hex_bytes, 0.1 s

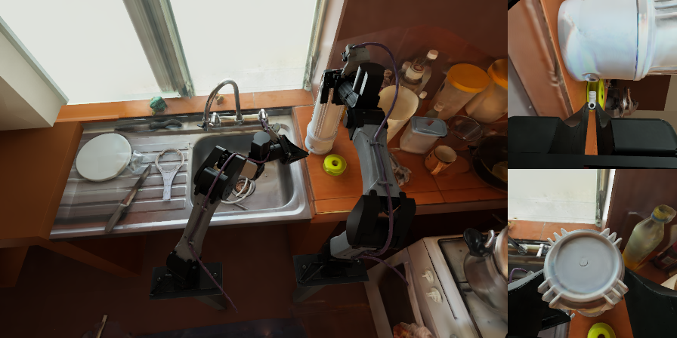R 237 582 645, -13 24 96, 99 -1 13, 82. L 174 851 580, 93 12 36, 17 -98 -12, 9. Camera 1085, -2 86 52, 100 2 0

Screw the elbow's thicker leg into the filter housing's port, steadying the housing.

8008048018008008008737FF808801800800800FFF
